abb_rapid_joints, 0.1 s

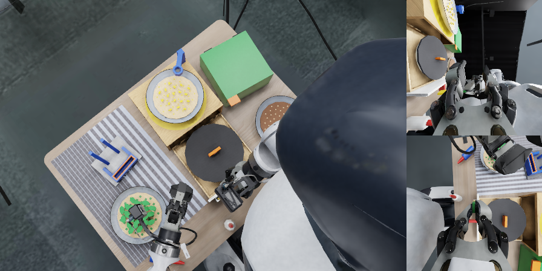R joints -69 -52 23 -125 -62 -15 53, 162 66 178, 1 69 -72, 100 -5 -3, 6. L joints 115 -45 -69 -101 -28 -39 -27, 249 146 217, 57 -82 0, 0 0 100, 35. Camera 176 135 1134, 15 -13 -98, -65 -76 0
T_ROB_R: MoveAbsJ [-69.4,-52.3,22.9,-125.2,-62.3,-14.5,52.5], vmax, fine, tool0;
T_ROB_R: g_MoveTo 6.5;
T_ROB_L: MoveAbsJ [114.8,-44.8,-69.3,-100.8,-27.6,-39.0,-27.5], vmax, fine, tool0;
T_ROB_L: g_MoveTo 35.1;

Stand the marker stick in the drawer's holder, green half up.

T_ROB_R: MoveAbsJ [-69.5,-52.4,22.6,-123.6,-62.9,-15.0,51.1], vmax, fine, tool0;
T_ROB_R: g_MoveTo 0.0;
T_ROB_L: MoveAbsJ [114.9,-44.9,-69.5,-100.9,-27.6,-38.9,-27.6], vmax, fine, tool0;
T_ROB_L: g_MoveTo 35.8;
